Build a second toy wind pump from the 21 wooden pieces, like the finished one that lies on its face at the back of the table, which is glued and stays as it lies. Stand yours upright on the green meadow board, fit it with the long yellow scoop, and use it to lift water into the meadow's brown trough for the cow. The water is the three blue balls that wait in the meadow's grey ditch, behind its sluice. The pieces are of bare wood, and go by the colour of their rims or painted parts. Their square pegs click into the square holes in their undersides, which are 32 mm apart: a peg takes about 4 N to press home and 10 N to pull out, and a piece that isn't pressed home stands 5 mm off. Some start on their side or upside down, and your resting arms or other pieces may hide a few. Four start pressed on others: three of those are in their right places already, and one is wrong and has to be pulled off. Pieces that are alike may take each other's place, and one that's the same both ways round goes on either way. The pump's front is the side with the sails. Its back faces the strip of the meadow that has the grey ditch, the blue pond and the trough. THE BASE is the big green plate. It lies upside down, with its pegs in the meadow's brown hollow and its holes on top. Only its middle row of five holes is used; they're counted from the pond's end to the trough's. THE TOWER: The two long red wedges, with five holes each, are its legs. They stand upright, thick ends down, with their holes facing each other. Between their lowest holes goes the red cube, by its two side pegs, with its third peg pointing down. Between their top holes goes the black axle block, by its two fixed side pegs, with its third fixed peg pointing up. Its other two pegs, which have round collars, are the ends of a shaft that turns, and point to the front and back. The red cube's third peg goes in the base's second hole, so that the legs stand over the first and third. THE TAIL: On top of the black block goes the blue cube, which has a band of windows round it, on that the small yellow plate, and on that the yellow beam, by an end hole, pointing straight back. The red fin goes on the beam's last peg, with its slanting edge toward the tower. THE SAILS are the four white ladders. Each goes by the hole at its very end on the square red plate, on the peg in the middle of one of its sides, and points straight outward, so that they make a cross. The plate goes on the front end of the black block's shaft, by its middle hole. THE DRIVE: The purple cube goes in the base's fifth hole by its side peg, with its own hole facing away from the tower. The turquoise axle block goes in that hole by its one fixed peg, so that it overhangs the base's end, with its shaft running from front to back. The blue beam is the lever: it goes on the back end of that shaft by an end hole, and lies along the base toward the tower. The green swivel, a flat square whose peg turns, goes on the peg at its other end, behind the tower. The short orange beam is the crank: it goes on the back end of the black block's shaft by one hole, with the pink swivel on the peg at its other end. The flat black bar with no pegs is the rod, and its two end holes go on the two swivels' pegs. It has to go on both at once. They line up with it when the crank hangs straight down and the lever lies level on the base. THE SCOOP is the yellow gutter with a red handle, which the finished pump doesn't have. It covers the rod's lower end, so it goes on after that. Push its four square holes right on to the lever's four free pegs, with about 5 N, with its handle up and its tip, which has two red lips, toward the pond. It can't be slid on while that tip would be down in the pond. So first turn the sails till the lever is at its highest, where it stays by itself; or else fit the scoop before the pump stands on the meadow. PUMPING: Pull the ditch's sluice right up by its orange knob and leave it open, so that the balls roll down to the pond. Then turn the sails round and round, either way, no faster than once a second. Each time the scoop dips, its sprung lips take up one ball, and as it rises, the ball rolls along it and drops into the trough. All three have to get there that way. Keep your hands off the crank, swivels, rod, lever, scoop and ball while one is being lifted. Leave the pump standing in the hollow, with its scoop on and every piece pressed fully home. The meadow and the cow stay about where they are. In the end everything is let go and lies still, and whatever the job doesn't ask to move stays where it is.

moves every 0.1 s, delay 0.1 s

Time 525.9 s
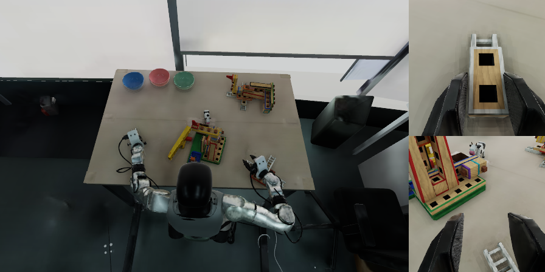C562 R555751357449531580584500554041e577716279 L408777399465549580592499540031e434745318

L501501500499500500469
L501501500499500500469
L501495500
L501490500
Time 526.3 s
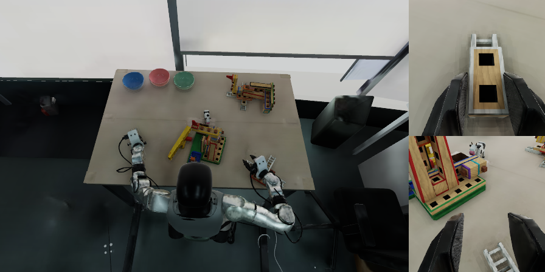C562 R555751357449531580584500554041e577716279 L408777399465550579591500540031e433745318

L501481500
L499474501
L499480501
L500490501
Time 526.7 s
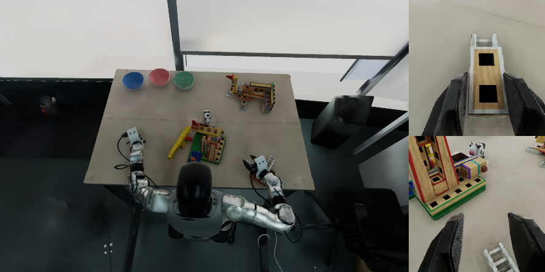C562 R555751357449531580584500554041e577716279 L408772398465551579592502540031e432743318

L500494501
L499494501
L499494501
L498496501
